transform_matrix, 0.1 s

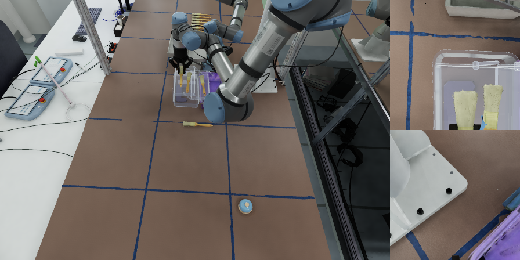R 215 41 58, -33 28 -90, 64 77 0, 22. L 473 139 160, 0 1 -100, -100 -3 0, 21. Camera 380 1118 1009, 0 -56 -83, -100 -3 2
right matrix: -0.694 0.638 -0.332 0.215 0.575 0.770 0.276 0.041 0.432 0.001 -0.902 0.058; gripper: 0.022
left matrix: 0.025 -1.000 -0.002 0.473 -1.000 -0.025 0.005 0.139 -0.005 0.002 -1.000 0.160; gripper: 0.021

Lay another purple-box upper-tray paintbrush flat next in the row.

right matrix: -0.695 0.638 -0.331 0.215 0.575 0.770 0.276 0.041 0.432 0.001 -0.902 0.058; gripper: 0.000
left matrix: 0.025 -1.000 0.000 0.473 -1.000 -0.025 0.005 0.139 -0.005 -0.001 -1.000 0.161; gripper: 0.000
